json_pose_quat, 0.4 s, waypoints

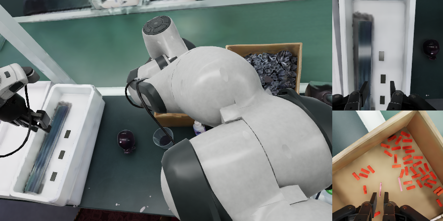R 628 17 37, 1 1 -100, 85 -53 0, 17. L 436 376 219, 0 0 -100, -5 -100 0, 40. Camera 153 -195 866, 45 28 -85, 13 -96 -25
{"right": {"position": [0.628, 0.017, 0.037], "rotation": [0.003, -0.874, -0.486, -0.009], "gripper": 0.017}, "left": {"position": [0.436, 0.376, 0.219], "rotation": [0.001, -1.000, 0.023, -0.001], "gripper": 0.040}}

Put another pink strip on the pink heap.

{"right": {"position": [0.626, 0.020, 0.027], "rotation": [-0.001, -0.893, -0.450, -0.001]}}
